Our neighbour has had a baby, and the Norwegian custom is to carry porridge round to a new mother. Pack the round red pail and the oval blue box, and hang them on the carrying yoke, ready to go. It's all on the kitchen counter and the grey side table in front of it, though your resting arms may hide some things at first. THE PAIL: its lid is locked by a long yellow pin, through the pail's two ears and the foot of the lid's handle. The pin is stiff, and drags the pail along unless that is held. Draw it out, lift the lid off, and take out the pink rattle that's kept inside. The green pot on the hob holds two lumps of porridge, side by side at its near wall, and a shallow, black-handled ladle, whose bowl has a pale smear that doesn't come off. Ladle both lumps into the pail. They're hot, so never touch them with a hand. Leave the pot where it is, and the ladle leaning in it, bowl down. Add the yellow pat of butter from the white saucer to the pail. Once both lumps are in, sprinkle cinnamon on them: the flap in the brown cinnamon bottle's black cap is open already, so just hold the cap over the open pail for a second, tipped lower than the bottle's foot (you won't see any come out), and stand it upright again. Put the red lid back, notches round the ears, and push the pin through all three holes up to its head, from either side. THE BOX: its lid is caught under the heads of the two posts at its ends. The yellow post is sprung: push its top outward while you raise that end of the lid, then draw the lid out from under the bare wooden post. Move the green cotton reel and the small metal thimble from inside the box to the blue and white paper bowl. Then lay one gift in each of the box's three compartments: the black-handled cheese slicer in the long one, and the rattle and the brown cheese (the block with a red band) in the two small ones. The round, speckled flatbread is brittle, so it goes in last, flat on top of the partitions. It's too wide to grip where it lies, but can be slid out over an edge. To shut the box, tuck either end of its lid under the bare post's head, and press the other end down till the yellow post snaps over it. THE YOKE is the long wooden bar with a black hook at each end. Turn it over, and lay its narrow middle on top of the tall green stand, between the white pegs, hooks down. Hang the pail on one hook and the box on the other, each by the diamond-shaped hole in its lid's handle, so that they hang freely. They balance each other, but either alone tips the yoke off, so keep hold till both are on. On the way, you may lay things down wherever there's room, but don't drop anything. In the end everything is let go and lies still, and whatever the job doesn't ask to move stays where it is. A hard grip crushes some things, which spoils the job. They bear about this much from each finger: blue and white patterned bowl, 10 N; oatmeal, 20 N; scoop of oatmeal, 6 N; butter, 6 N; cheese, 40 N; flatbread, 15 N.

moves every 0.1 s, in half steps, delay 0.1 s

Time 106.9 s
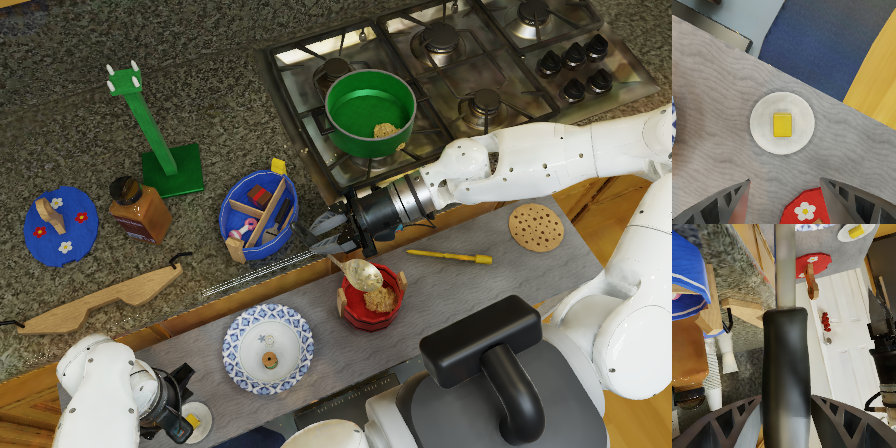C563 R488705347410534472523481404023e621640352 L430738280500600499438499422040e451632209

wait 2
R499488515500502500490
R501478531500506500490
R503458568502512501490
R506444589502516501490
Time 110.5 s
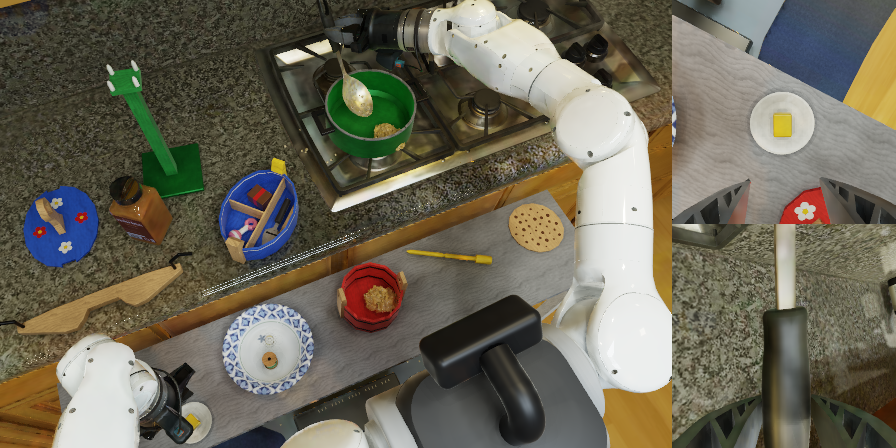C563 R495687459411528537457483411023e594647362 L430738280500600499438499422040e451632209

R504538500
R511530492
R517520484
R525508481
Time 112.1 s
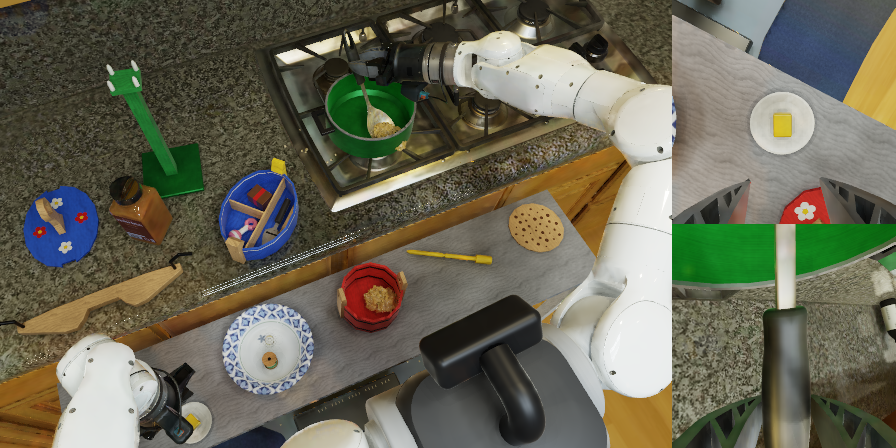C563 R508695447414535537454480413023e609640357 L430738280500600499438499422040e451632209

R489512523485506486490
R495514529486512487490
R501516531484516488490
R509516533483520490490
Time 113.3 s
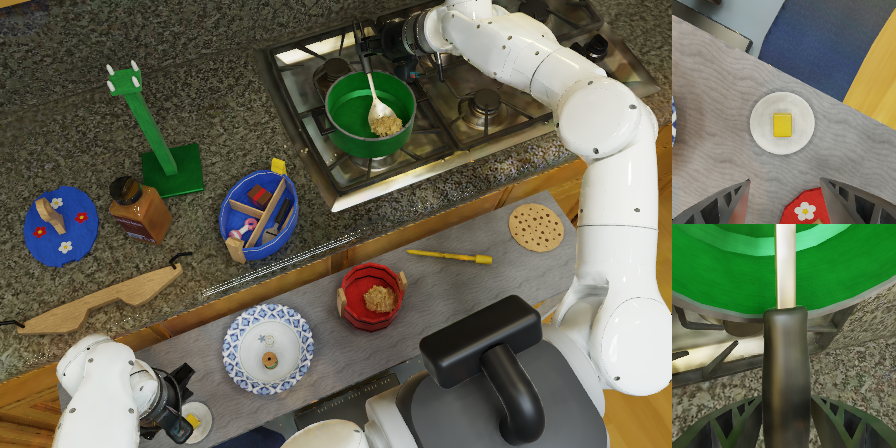C563 R515704464443567548419468450023e592639360 L430738280500600499438499422040e451632209

R533468518490528498490
R533466518492528498490
R535466519492528498490
R530470516494524499490
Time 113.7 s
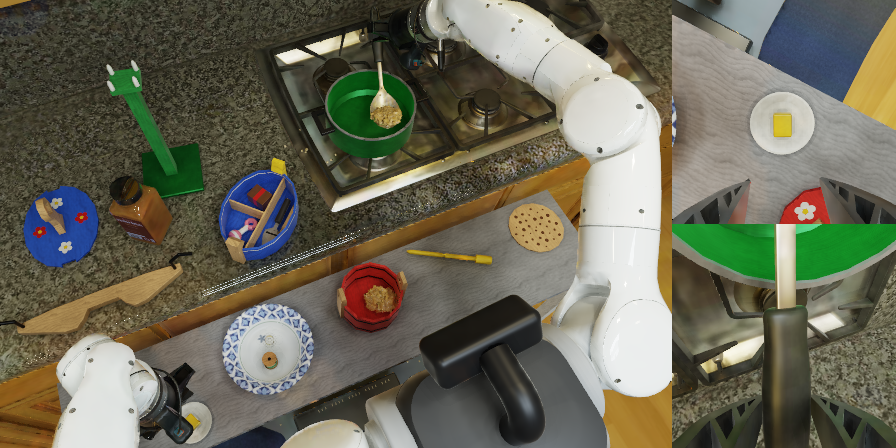C563 R523698468457572554410466474023e591636358 L430738280500600499438499422040e451632209

R524472516494520499490
R512482508498510499490e486492498
R502490505
hold
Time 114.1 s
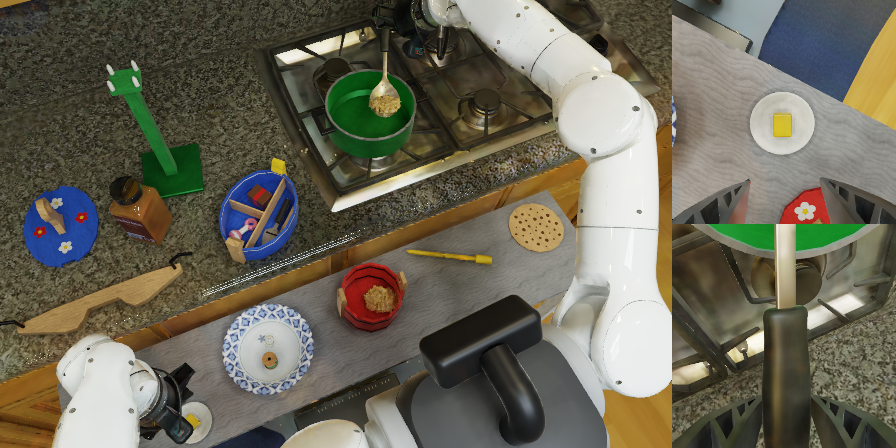C563 R526695470462574556408466483023e590635358 L430738280500600499438499422040e451632209

hold
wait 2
R492494480500494500490
R483492461500488500490
R473486432500478500490
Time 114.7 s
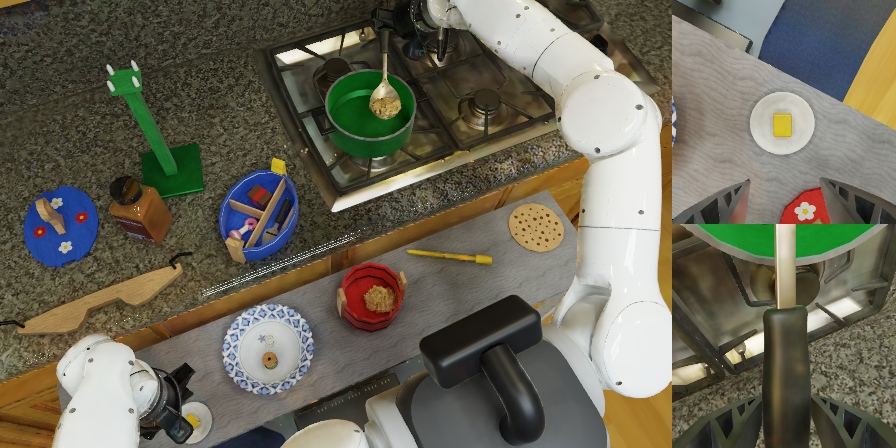C563 R525694468461574555408466480023e591633357 L430738280500600499438499422040e451632209

R467486411498472499490
R461482400497470501490
R459482399500470500490
R459482399500468500490
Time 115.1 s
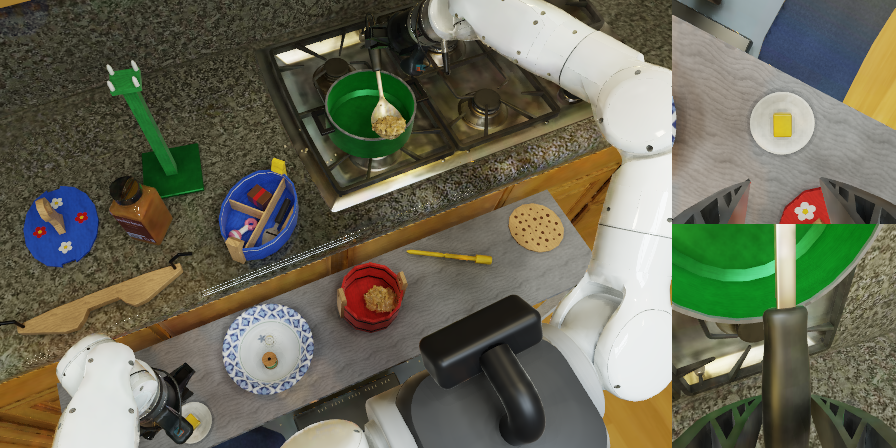C563 R518691450451574546414466463023e599626352 L430738280500600499438499422040e451632209

R458482398497468501490
R459484399498470499490
R458488398500470500490e518476475
R457496395500468500490
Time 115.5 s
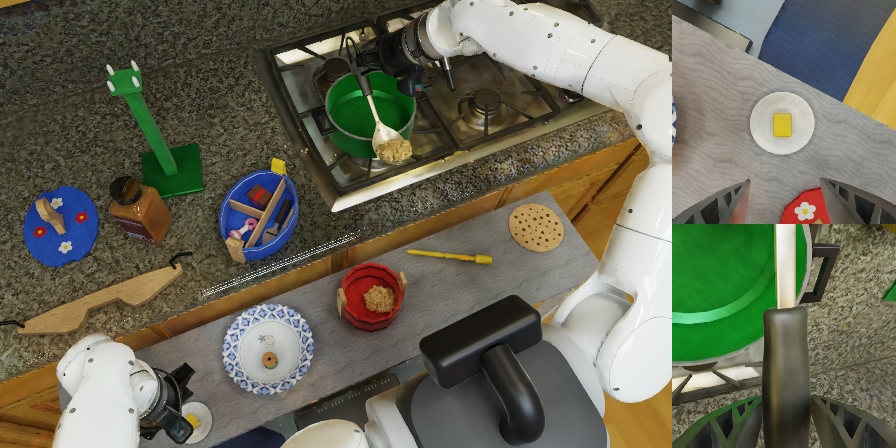C563 R508687427441574532426466443023e606621347 L430738280500600499438499422040e451632209

R461508400500468500490
R461518400498470499490
R460524402498470499490
R460532403500470500490
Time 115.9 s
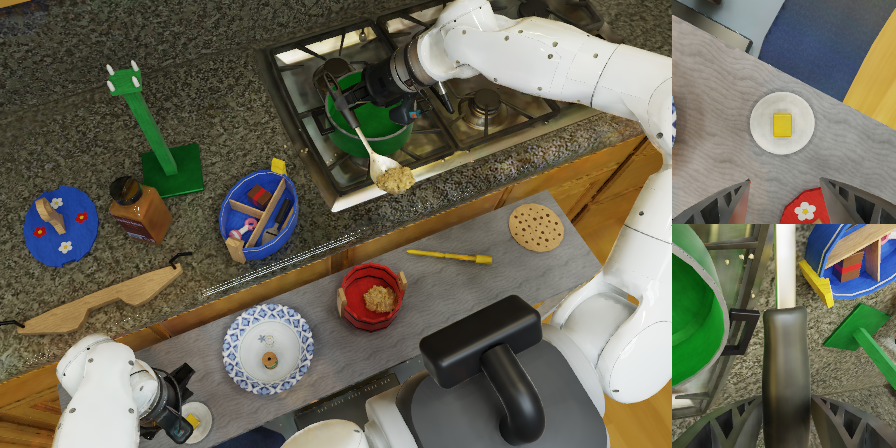C563 R501690410437575520438466429023e608619345 L430738280500600499438499422040e451632209

R460540406499472502490
R464554408498472499490
R465560410498472499490e482504509
R467562411498474499490
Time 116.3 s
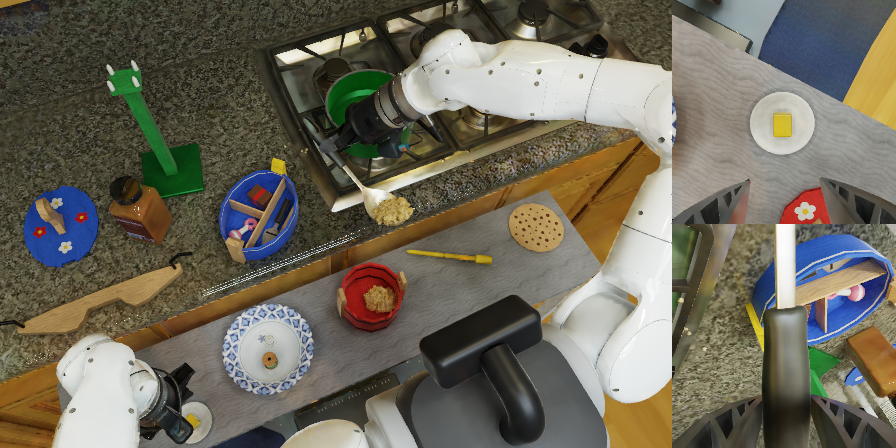C563 R493698391433574507453466418023e607620346 L430738280500600499438499422040e451632209

R470566413498474499490
R468568414498474499490
R466564413498474499490
R467564411498474499490
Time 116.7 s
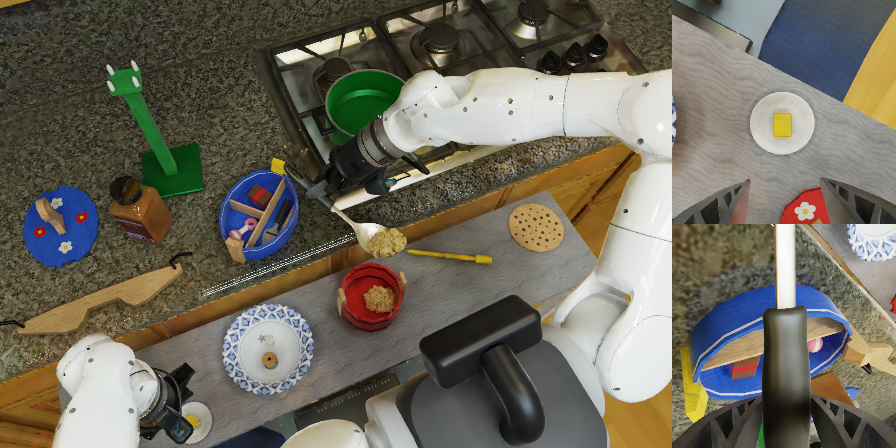C563 R486711375433574495469466411023e601622349 L430738280500600499438499422040e451632209

R466564413498474499490
R469562417498476499490
R470558419500476500490
R478544439500482500490
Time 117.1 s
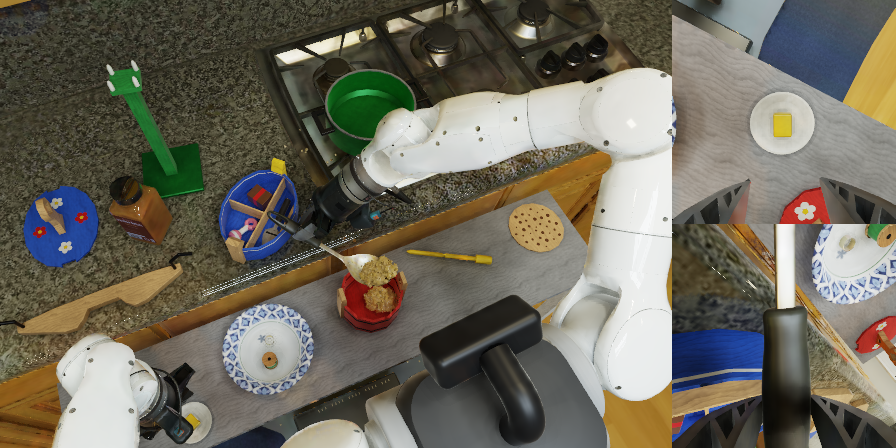C563 R480723358435574483485466407023e593626353 L430738280500600499438499422040e451632209

R485530457498488499490
R492512480
R496504494
hold
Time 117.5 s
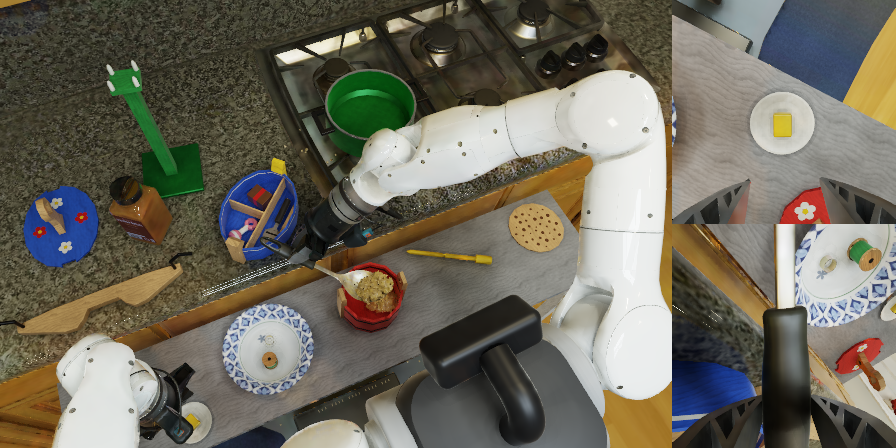C563 R477728351437575478491465407023e589628355 L430738280500600499438499422040e451632209

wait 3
R506496496503500508490
R513492495507500519490
R526494492507500523490
R528494491506500525490
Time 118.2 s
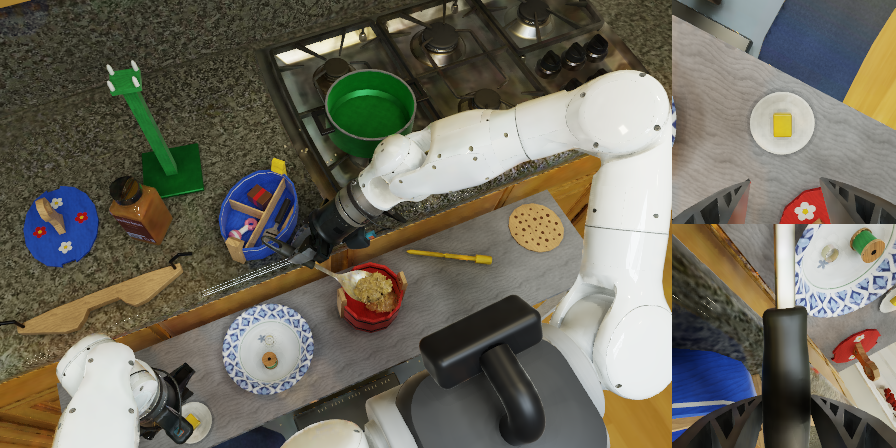C563 R478727351430569480495468405023e593630355 L430738280500600499438499422040e451632209

R529494490507502528490
R531494490507502528490
R533494487505500527490
R532490489505500527490
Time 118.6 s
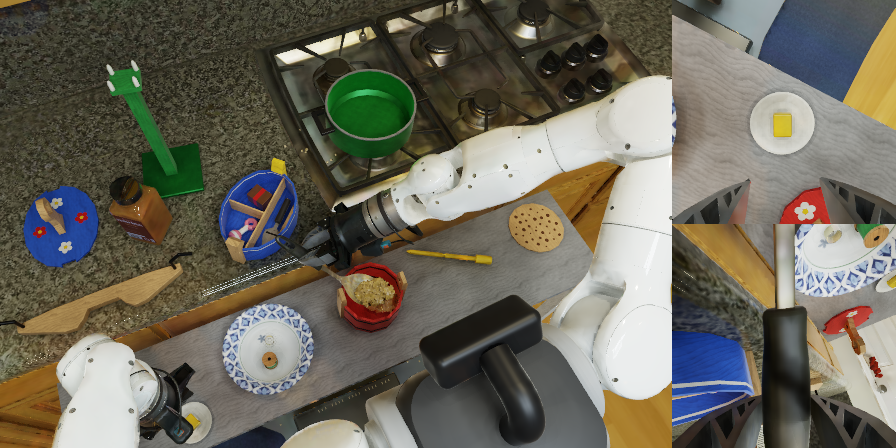C563 R483724349418554484502474403023e605634355 L430738280500600499438499422040e451632209

R534488489505502527490
R534486489505502527490
R534486489505502527490
R534486489508502526490
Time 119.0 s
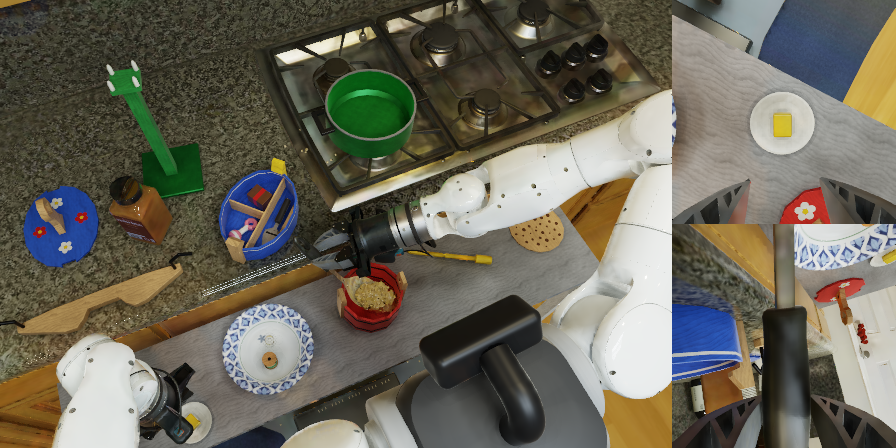C563 R489721347408537486507481402023e616640354 L430738280500600499438499422040e451632209

R533490491507502523490
R528492491505502522490
R527496495503502521490
R526500492502502519490
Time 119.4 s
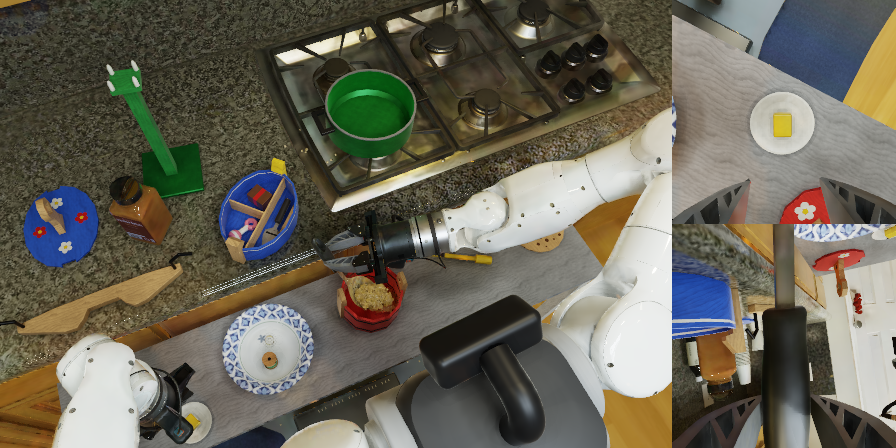C563 R495717345403521488510488401023e623646353 L430738280500600499438499422040e451632209

R524500496503502517490
R524498496503502517490
R521496497504502515490
R519494498504502515490
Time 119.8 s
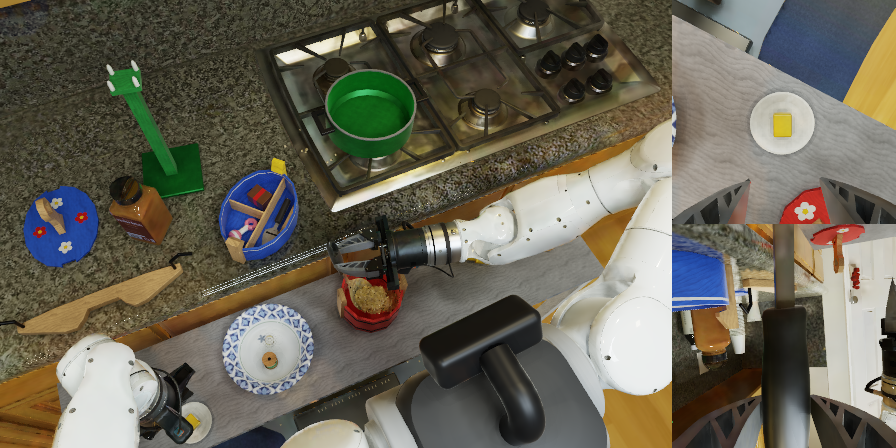C563 R500716344401508489511493401023e626652352 L430738280500600499438499422040e451632209

R519490498504500515490e531536486
R519490498503500512490e535540481
R512484503502502510490
R504478502502502510490
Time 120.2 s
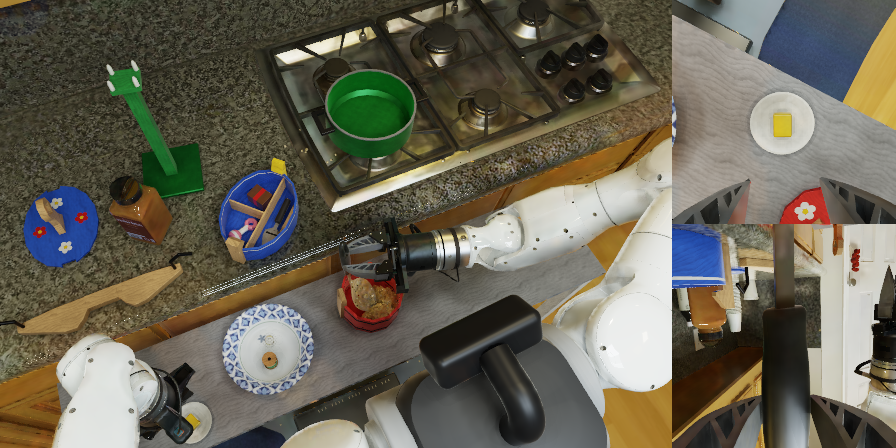C563 R503714343401499489511496401023e631657350 L430738280500600499438499422040e451632209

R490470502500502500490
R481464507497500492490e528494478
R470458508494500484490e526484477
R463458513492502479490
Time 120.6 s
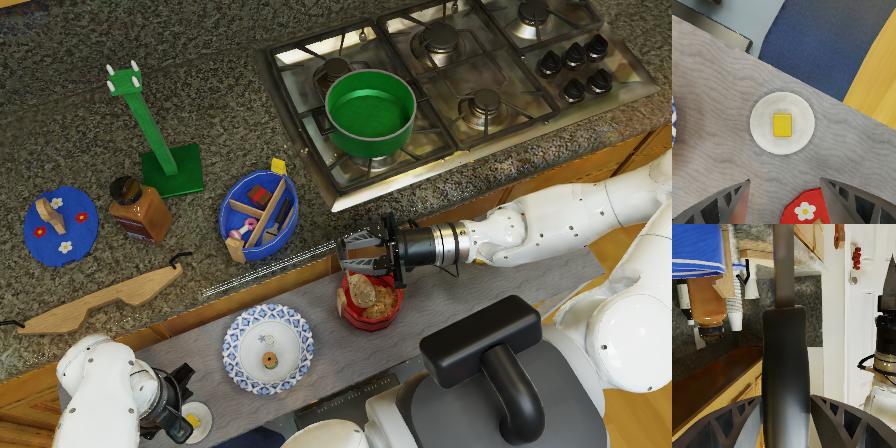C563 R501710344401502489511494401023e634656348 L430738280500600499438499422040e451632209

R462466506494498475490
R464480505494498475490
R464488505494498475490
R464494505493498472490
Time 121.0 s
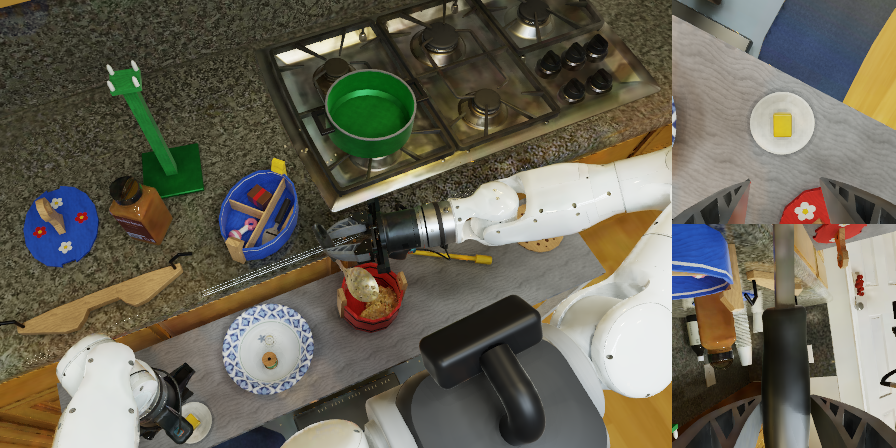C563 R494706346403520489508486401023e633650347 L430738280500600499438499422040e451632209

R468494507496498476490
R472494507498498481490
R485496504500500491490
R495496502
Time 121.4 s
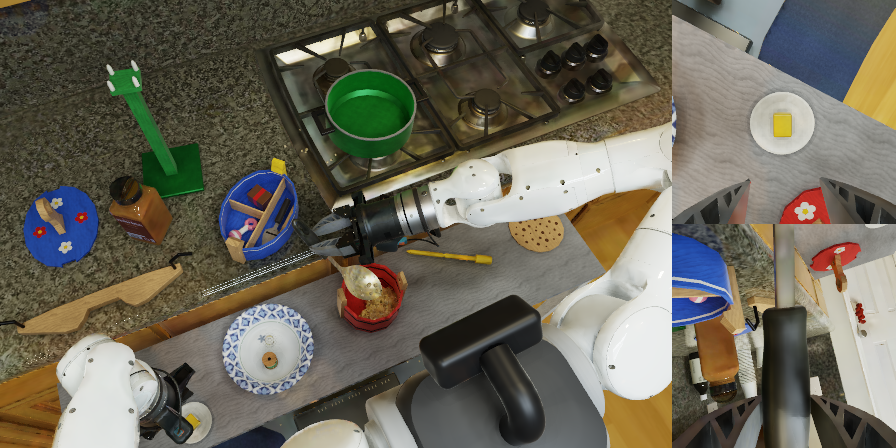C563 R488705348407534487506481402023e627642349 L430738280500600499438499422040e451632209

hold
hold
hold
hold
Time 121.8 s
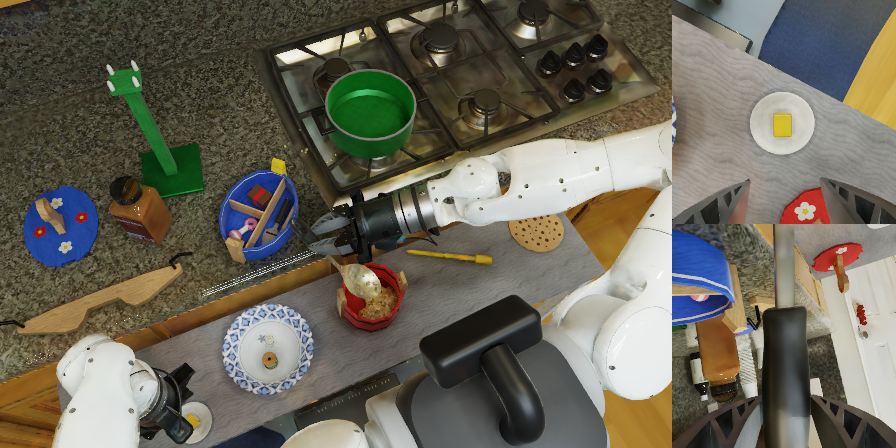C563 R488705348407535487506481402023e626642350 L430738280500600499438499422040e451632209

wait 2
R502490519498504499490
R506480538499508497490
R511460574499516497490
R516442601496522498490
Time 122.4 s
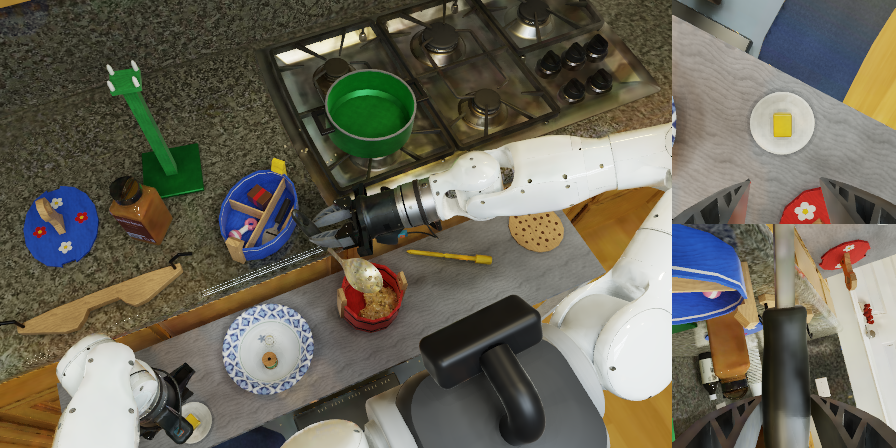C563 R489703353407536491502480402023e628641348 L430738280500600499438499422040e451632209

R518432617498524499490
R520430622499526497490
R519430624497526496490
R519430624499526497490
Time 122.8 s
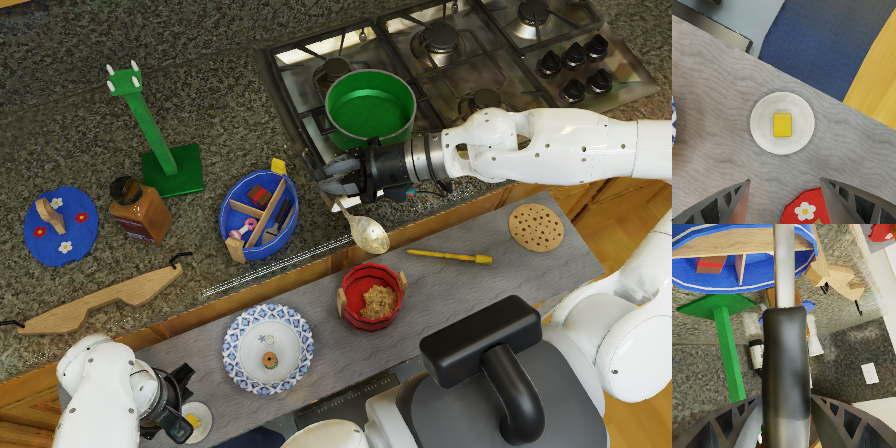C563 R492690375408538506485477404023e632639345 L430738280500600499438499422040e451632209

R521440627499528497490
R521448629497528496490
R522460632498528495490e468466507
R522466635498530495490e460466510
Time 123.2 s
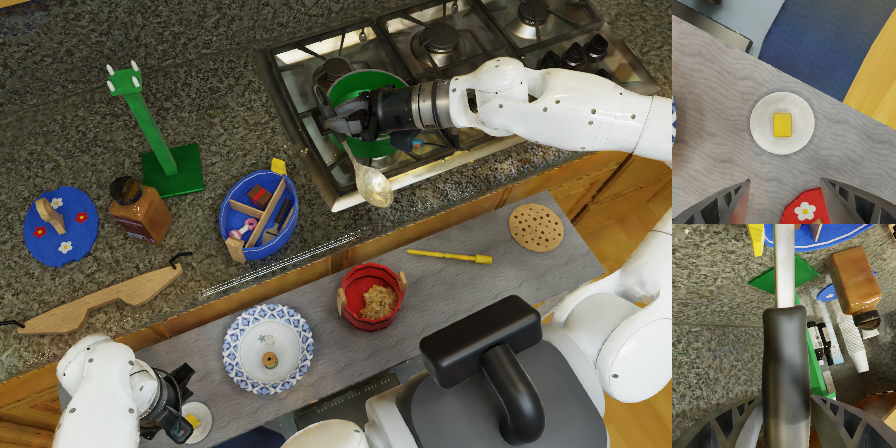C563 R497680401412541522466476409023e629635344 L430738280500600499438499422040e451632209

R526484636496530494490
R525494638496530494490
R523504637496530494490
R522506635497530496490
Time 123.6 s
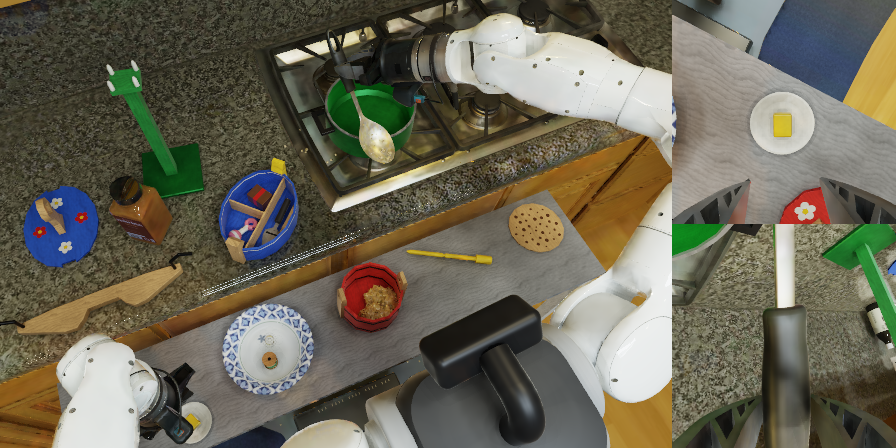C563 R502676428420545539446475419023e620631348 L430738280500600499438499422040e451632209

R522510630497528496490
R521512623495526496490
R514522595495520496490
R509532569495516496490
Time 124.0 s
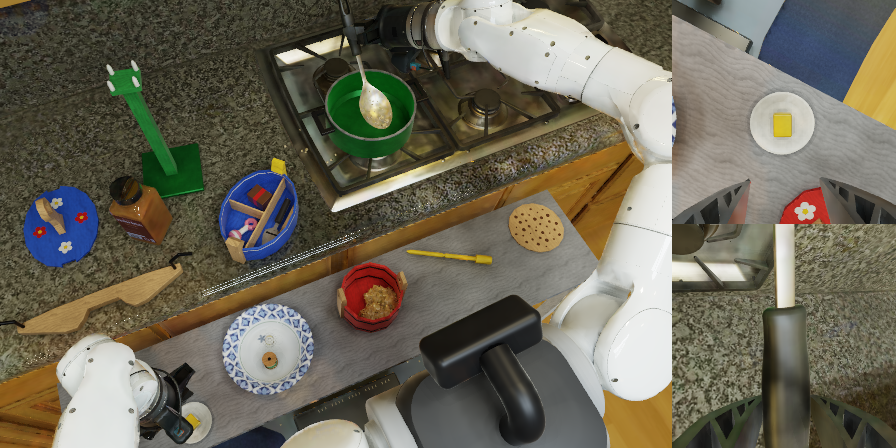C563 R506678453430548553431475432023e609632353 L430738280500600499438499422040e451632209

R503550535494508495490e462510515
R499556515493502497490
R500562504493500497490
R501564503491502496490
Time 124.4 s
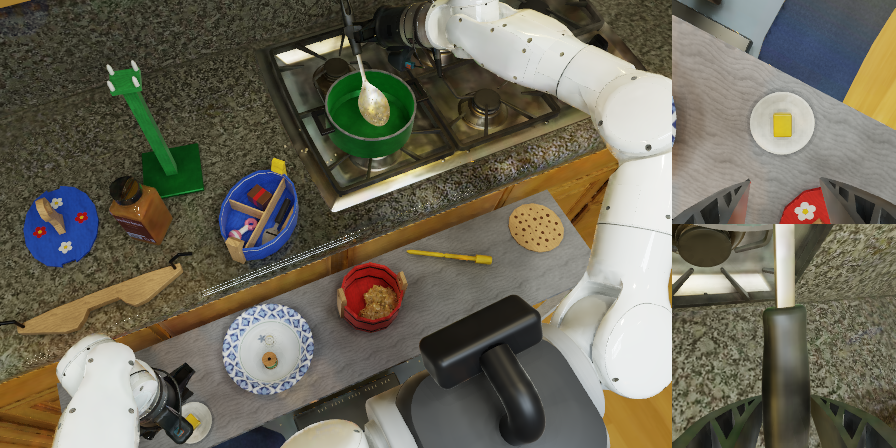C563 R507688460434552554427474436023e601634357 L430738280500600499438499422040e451632209

R497558501491500496490
R497556501493500497490
R501548503491500496490
R499540502489500495490
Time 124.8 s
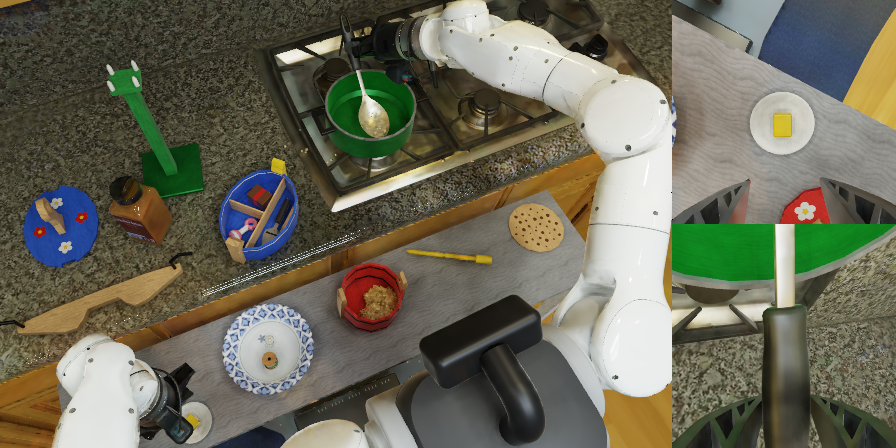C563 R507699460436557551426472438023e598638359 L430738280500600499438499422040e451632209

R498528504490500498490
R497526501490500498490
R499526502491500496490
R496524503491500496490
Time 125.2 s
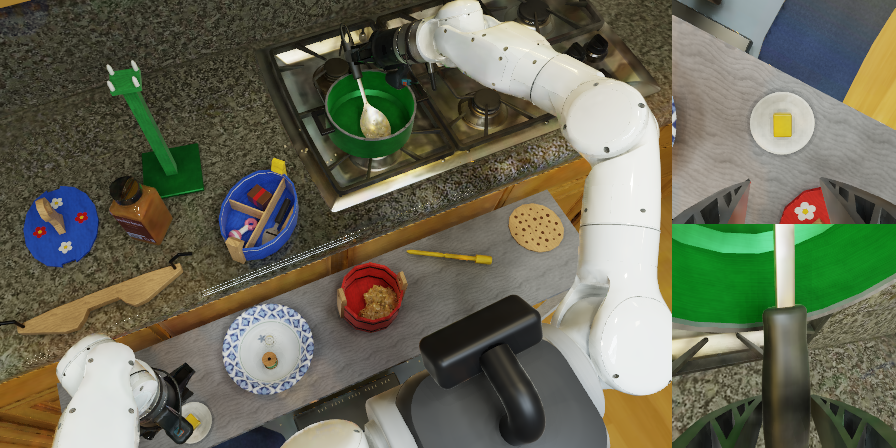C563 R507706461438563547425470440023e594641360 L430738280500600499438499422040e451632209

R496524503488500497490
R495524502488500497490
R496520503493500497490
R496518503493500497490
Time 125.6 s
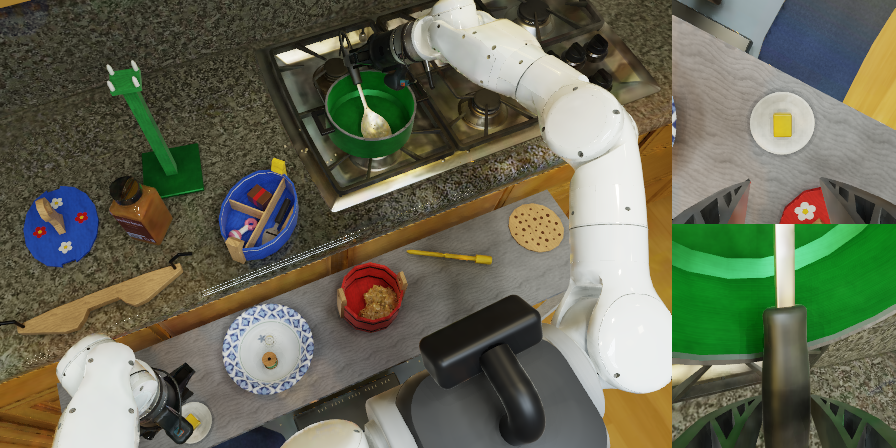C563 R507710461440568542425469442023e589645361 L430738280500600499438499422040e451632209

R497512501
R497504501
R499506497
R499506497
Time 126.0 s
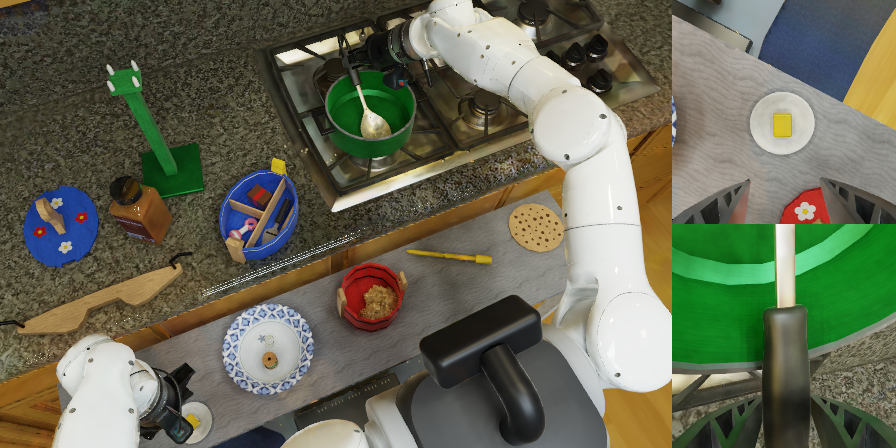C563 R507711461440569540424468443023e586646362 L430738280500600499438499422040e451632209

R498506499
R498506499
R499506497
R499504497
R501504498
hold
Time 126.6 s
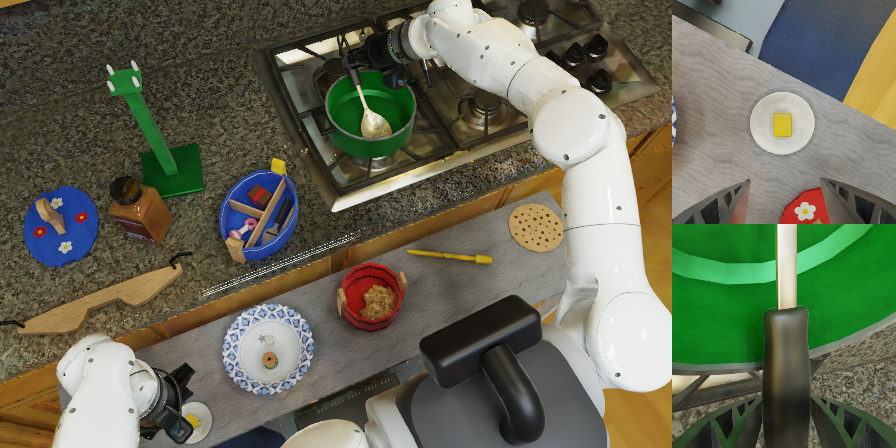C563 R506712462440569541424468443023e586646362 L430738280500600499438499422040e451632209

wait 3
R501502498500500500517
R501502498500500500517
R499498502500500500512
R502492505
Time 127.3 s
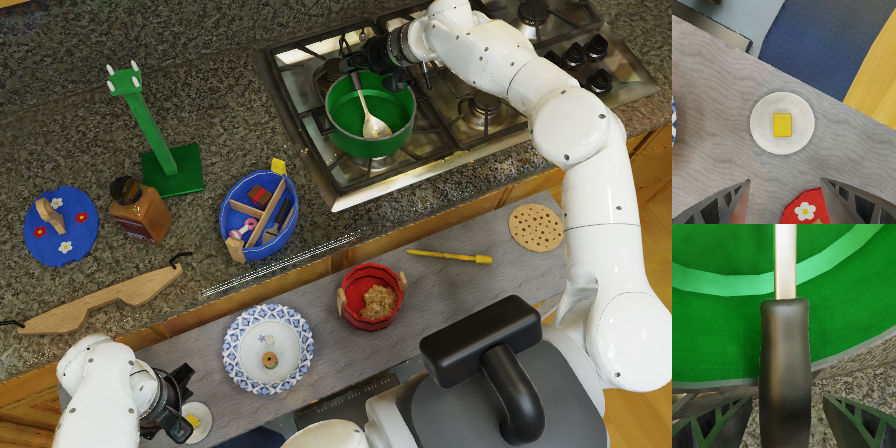C563 R507713461440570540424468443038e586647362 L430738280500600499438499422040e451632209

R498494504
R499496502
R499496502
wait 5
Le508474511
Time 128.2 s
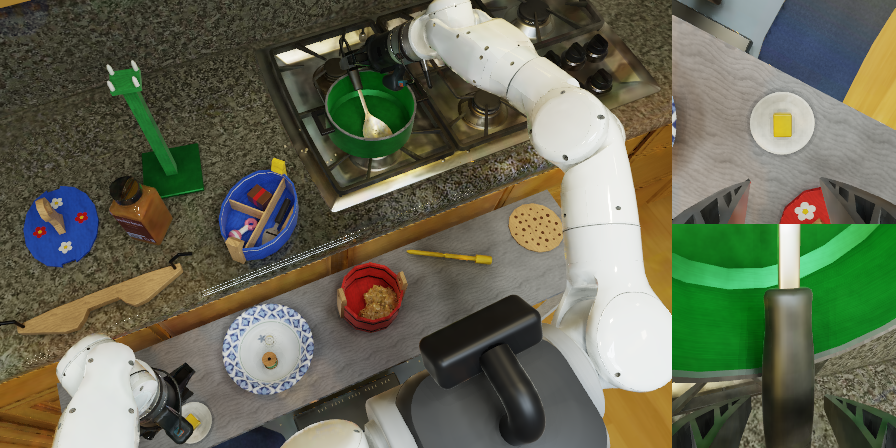C563 R507712461440569540424468443039e586647362 L430738280500600499438499422040e451631209

Le517450524
L497500496e521440534
Le523438540
Le526434548
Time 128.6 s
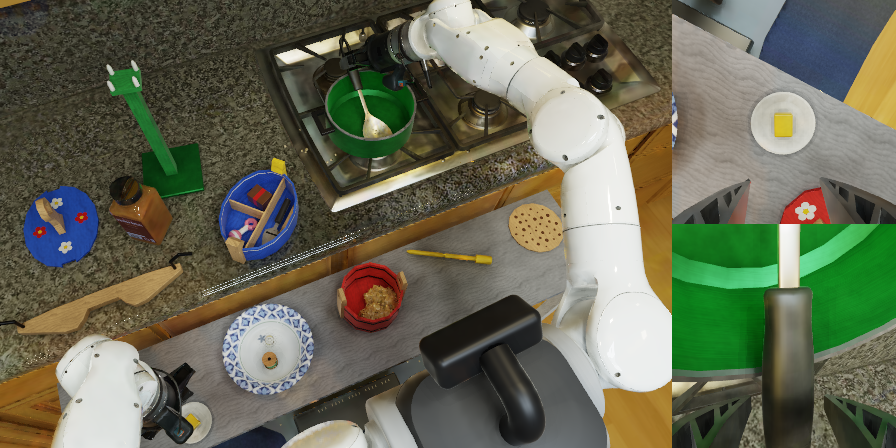C563 R507712461440569540424468443039e586647362 L430738280500600499438500422040e453624213

Le529430556
Le532430564
Le534432569
Le536436574
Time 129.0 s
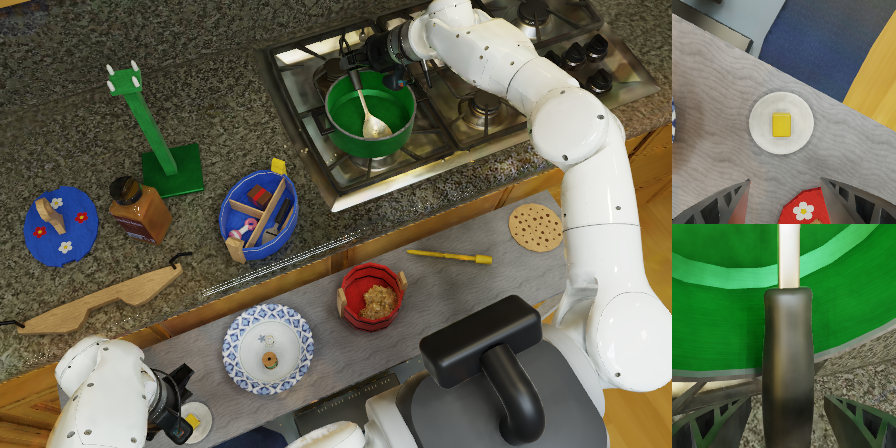C563 R507712461440569540424468443039e586647362 L430738279500600499438499421040e457614220

Le536440577
Le536446579
hold
hold
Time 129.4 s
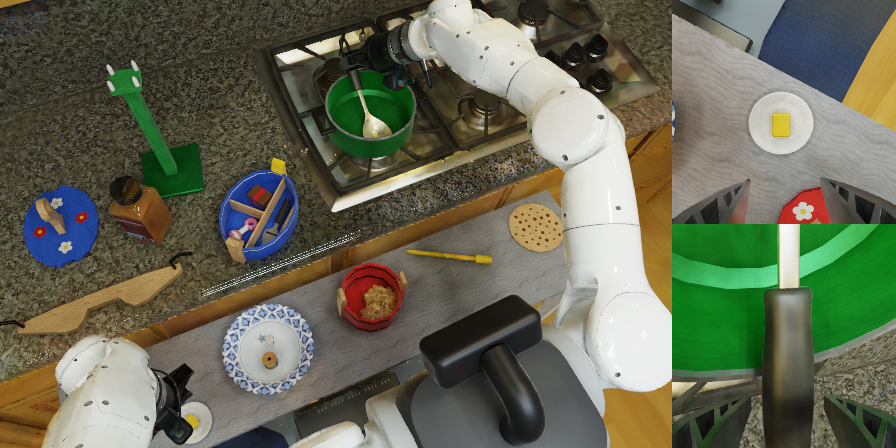C563 R507712461440570540424468443039e586647362 L430738279500600499438499421040e462606230

L504500506
L501500503
L502500501
hold
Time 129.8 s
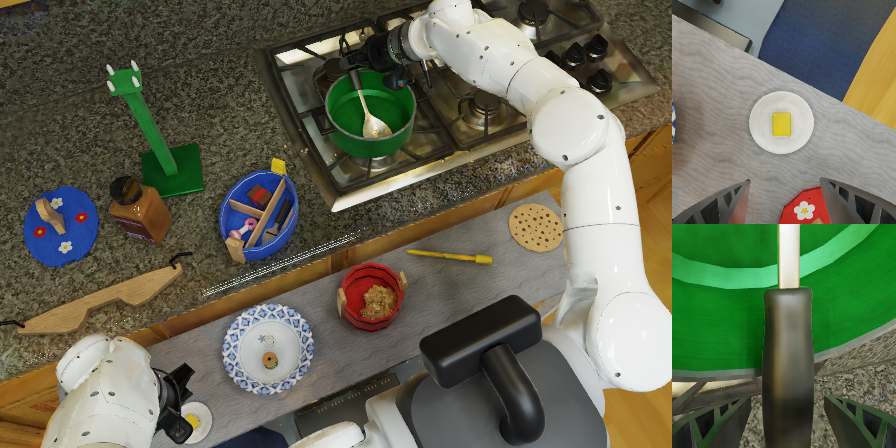C563 R507712461440570540424468443039e586647362 L430738279500600499438499422040e463604233

hold
hold
hold
hold
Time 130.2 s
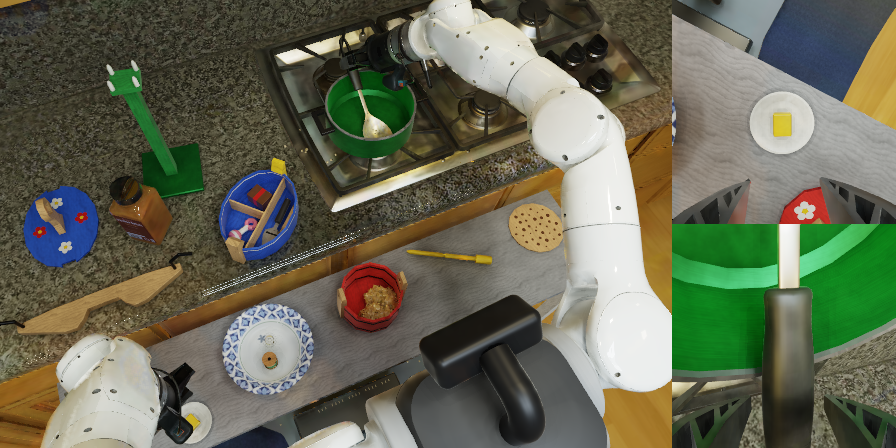C563 R507712461440570540424468443039e586646362 L430738280500600499438499422040e463604234

R510488494 L500522500
R519478487 L500544500
R534462481 L504574497
R541456473 L502592496
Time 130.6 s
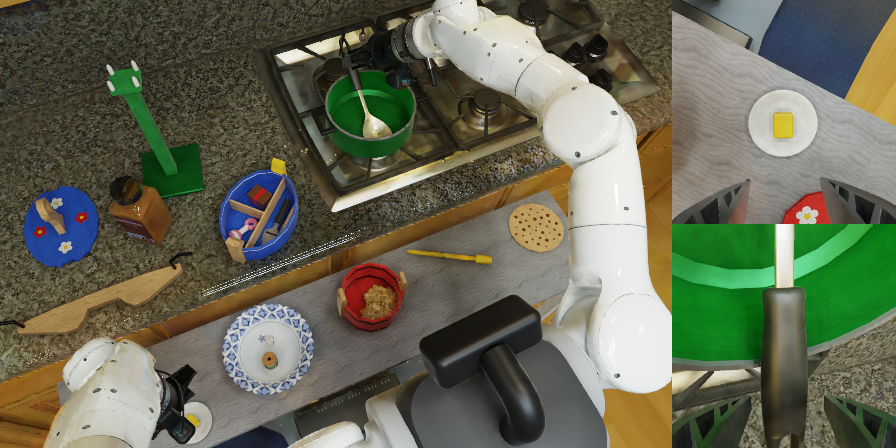C563 R509709459440570540424468443039e590643361 L429744280499600500437499422040e459606235

R533462478 L504574495
R522476486 L502550496
R511492492 L498522499
R505498498 L500508500
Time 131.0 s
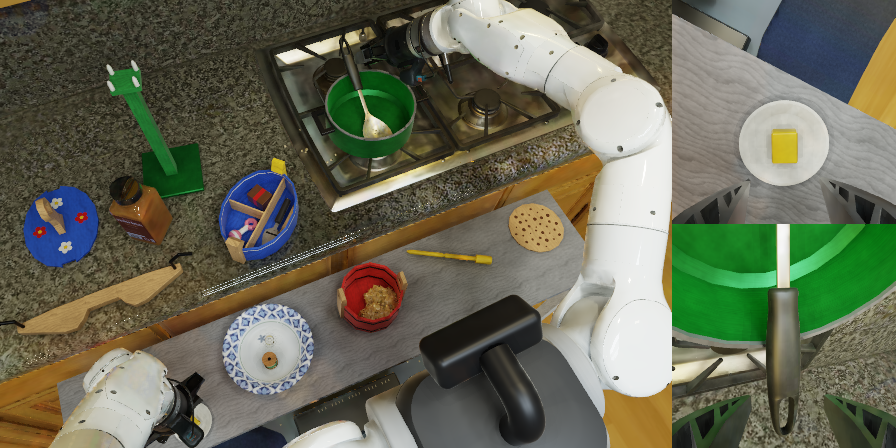C563 R514703456440569540424468443039e598637359 L430757280500600499438499422040e450613238

hold
hold
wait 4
L500510500
L500520500
